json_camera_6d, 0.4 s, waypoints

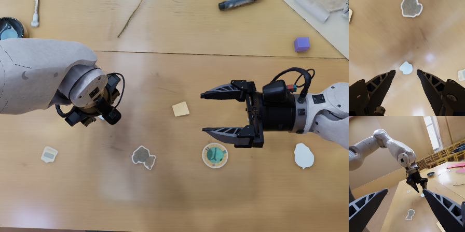R 64 -2 669, -100 0 1, 1 -79 61, 82. L -179 -17 847, -2 25 97, -68 70 -20, 52. Camera 858, 0 -23 -97
{"right": {"position": [0.064, -0.002, 0.669], "rotation": [-0.006, -0.613, -0.790, 0.008, -0.790, 0.613], "gripper": 0.082}, "left": {"position": [-0.179, -0.017, 0.847], "rotation": [0.728, 0.667, -0.158, -0.685, 0.702, -0.196], "gripper": 0.052}}

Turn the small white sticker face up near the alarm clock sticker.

{"right": {"position": [0.064, -0.002, 0.669], "rotation": [-0.006, -0.613, -0.790, 0.006, -0.790, 0.613], "gripper": 0.082}, "left": {"position": [-0.177, -0.011, 0.874], "rotation": [0.727, 0.669, -0.156, -0.687, 0.701, -0.193], "gripper": 0.050}}
